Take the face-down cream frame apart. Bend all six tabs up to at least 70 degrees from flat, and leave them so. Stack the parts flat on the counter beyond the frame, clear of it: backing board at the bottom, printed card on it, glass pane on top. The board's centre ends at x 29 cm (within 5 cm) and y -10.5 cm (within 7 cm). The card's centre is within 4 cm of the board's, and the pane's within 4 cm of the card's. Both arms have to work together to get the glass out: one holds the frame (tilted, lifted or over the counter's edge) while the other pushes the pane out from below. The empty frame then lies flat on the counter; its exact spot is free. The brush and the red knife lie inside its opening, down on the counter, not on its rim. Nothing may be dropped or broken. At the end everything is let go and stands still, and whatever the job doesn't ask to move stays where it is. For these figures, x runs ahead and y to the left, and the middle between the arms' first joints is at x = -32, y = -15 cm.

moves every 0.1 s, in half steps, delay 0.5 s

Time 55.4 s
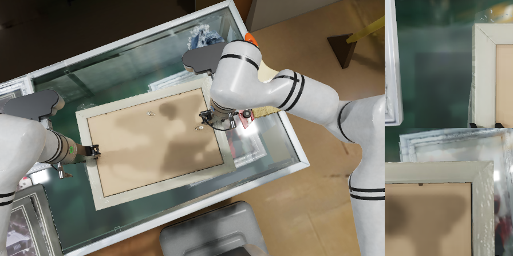C579 R513683292500600500596500528025e563609275 L435684267501600500596499528024e423608216

R502476474 L507474465501498498490
R506486454500498500490 L511486440
R505494455 L509494444498498499490
R505496455497496501490 L507496447
R508498446498496499490 L510496438500498500490
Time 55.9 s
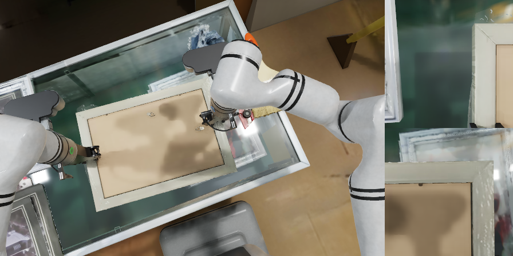C579 R513682292500600499596500528024e563609275 L435683266501600500596499528024e422608215

R504498453 L508498446
R503498454499496502490 L507496447501498498490
R507498447499496502490 L510496438501496498490
R504498453 L508498446e481502463
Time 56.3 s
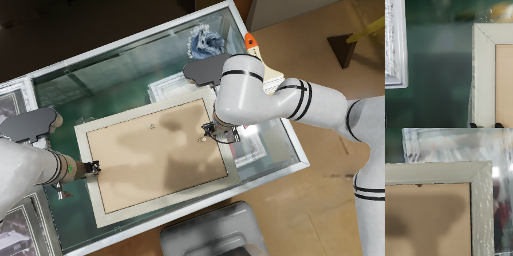C579 R515680284501600499596500529024e565607275 L437680256501600499595499530024e417606209

R503498454500496500490 L507498447500498500490e484502465
R505498446500494500490 L509498439498496499490
R504498453e495508502 L507498447
R502498462e495508502 L504498457
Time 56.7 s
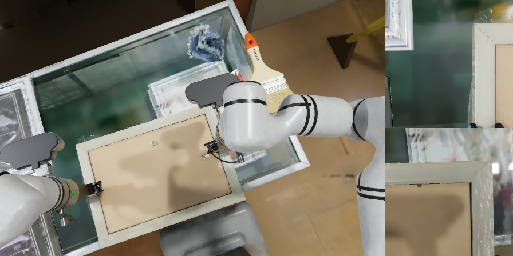C579 R516680273501600498595499531024e567607275 L439680244502600498595499532024e413605200

R502500465499496502490 L504498462
R503500468 L505498464500498500490
R501498476 L503498472
R499498479500496500490 L500498478
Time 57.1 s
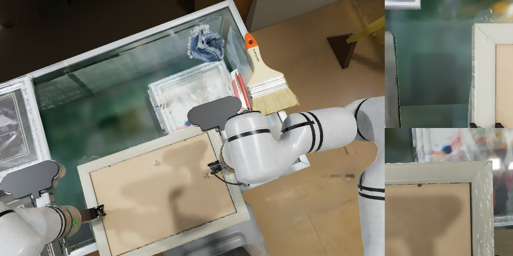C579 R518680262502600497594499533024e567606275 L442680232503600497594498534024e409605193

R498498486 L499498484500498500490
R498504490 L499502488
R499508493 L499508493
R498512495 L499510493
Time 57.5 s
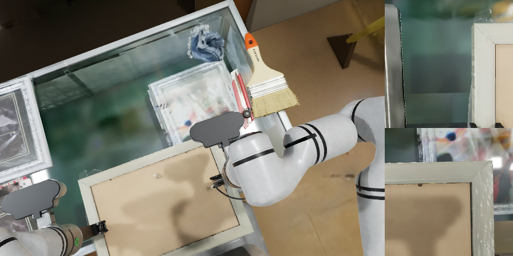C579 R519680256502600497594500534024e566607275 L443680224503600497594498535024e408603187

R498512495 L499510493
R499510497 L498508495
R498504499
hold
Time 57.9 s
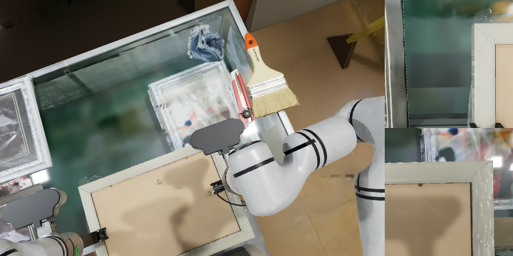C579 R519680253502600497594500535024e565607275 L444681221503600496593498536024e407602184

hold
hold
R499500502500500500521 L497498501500498500521
R499498502500500500521 L500496500500498500521
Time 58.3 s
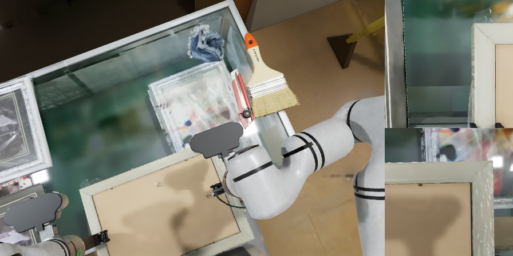C579 R519682252502600497593500536024e565608275 L444683220503600497593498536024e407603183

R495480504500492500515 L499478506500492500515
R491464509500484500500 L501462512500486500500
R485474515500476500500 L499472524501474503500
R482492518499468502500 L500488530501466503500
R480500517499466502500 L502498530501464503500
